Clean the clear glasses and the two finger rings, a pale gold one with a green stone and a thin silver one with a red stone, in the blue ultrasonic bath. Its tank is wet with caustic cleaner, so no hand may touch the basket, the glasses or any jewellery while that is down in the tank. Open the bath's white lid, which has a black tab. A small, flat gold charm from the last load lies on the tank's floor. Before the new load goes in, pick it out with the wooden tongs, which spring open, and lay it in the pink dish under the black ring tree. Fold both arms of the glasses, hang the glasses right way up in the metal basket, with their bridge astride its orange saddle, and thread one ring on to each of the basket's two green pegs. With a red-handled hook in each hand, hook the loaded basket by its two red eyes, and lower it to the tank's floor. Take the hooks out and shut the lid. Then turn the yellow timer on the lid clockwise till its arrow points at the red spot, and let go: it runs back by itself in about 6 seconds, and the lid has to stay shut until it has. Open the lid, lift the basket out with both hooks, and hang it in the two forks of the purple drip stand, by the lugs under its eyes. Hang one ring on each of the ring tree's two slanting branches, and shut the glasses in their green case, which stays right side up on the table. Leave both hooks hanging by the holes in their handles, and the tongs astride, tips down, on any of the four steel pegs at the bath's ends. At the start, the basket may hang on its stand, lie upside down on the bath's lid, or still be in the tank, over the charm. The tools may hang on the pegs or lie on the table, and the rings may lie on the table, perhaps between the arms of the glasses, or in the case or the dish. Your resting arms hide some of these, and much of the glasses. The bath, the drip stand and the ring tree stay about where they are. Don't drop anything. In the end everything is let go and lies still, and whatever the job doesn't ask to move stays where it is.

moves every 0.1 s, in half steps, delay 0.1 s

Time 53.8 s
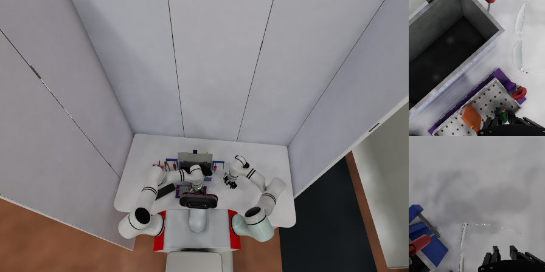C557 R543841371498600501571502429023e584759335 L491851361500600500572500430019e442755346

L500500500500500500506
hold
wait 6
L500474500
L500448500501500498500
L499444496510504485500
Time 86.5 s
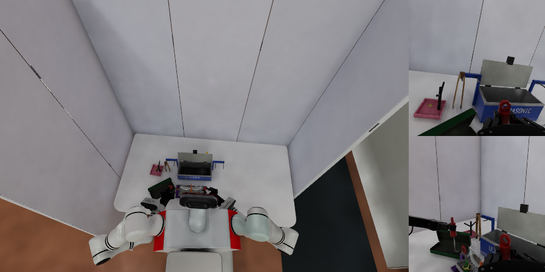C557 R502820359430517569570499572018e593771279 L453826364531534589595480475017e393762270

R497514505500506500490
R497514503e488510503
R497510503501504502490
R497510503
R495510504501504502490 Le507500488
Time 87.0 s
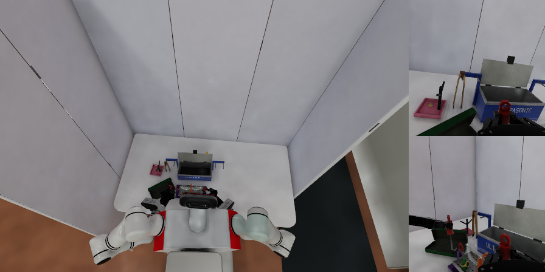C557 R502824360433517572573499568018e589774277 L453827364531533589595480475018e394763270

R497510503 Le506500486
R496506501
hold
R496498501
R496496501
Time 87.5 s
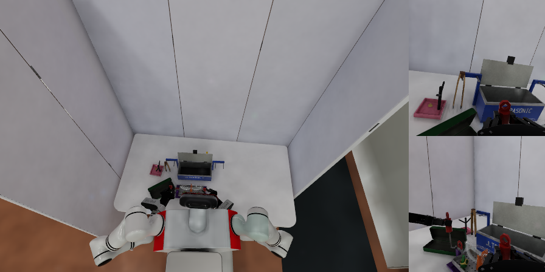C557 R502826360434517573574499567018e587775276 L453827364531533589595480475018e395763269

R496496501
hold
hold
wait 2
R503500510500502500490 L505500509
R503500518 L509500518499502498490
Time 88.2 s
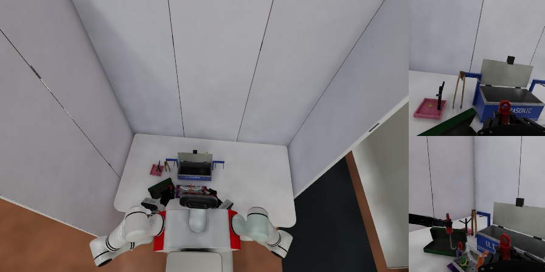C557 R501826361434517573574499567018e587775277 L454827365531534589595480475018e395763269

R505496524 L510494522
R504494522 L506490523
R504492513 L504488513
R504492505 L502488508
R505484503 L501482502
